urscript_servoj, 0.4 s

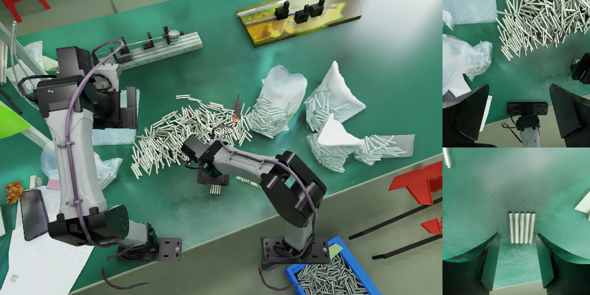R joints 51 104 67 -43 12 56, 219 29 34, 28 0 -96, -10 -99 -3, 51. L joints 11 86 110 -86 6 10, 280 274 310, 48 -1 -88, -1 -100 1, 87. Camera -105 -15 913, 46 2 -89, 1 -100 -2
servoj([0.8904, 1.8122, 1.1679, -0.7473, 0.2174, 0.9769]) # right
rq_move(105) # right
servoj([0.1982, 1.4926, 1.9135, -1.5031, 0.1059, 0.1810]) # left
rq_move(0) # left

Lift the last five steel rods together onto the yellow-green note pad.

servoj([0.8884, 1.8643, 1.1590, -0.7460, 0.2149, 0.9752]) # right
rq_move(103) # right
